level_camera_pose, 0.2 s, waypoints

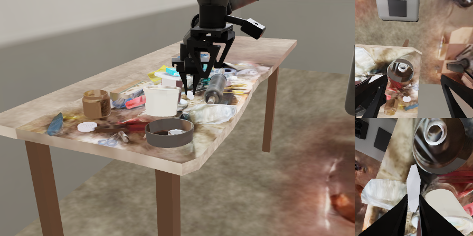R 32 320 979, -1 100 -5, -100 -1 -4, 18. L 73 201 779, 0 100 0, -39 0 -92, 89. Camera 434, 0 38 92, 100 1 0
R508580495499600495400499496018 L518550445500600500461500408089

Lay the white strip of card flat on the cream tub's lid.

R501569506498599489400498496014 L519551445500600500461500408089
